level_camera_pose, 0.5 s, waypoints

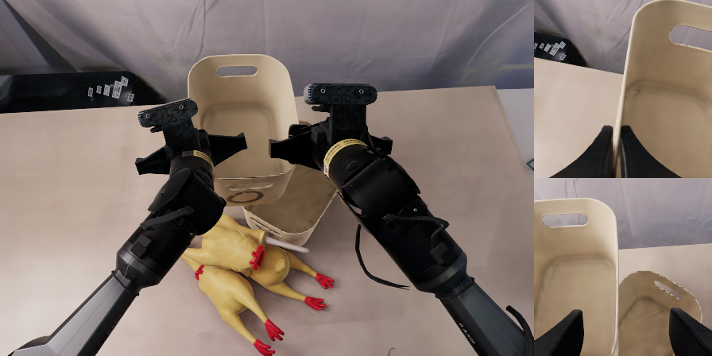R 74 516 329, -16 65 74, 99 13 10, 57. L -122 575 358, -14 61 78, 97 -7 24, 5. Camera 905, 0 90 44, 100 0 0
R518629332484565574599513510057 L470644339486561578597493524005

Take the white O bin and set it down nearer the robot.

R518629332484565574599513510056 L470641340487558580597491522000
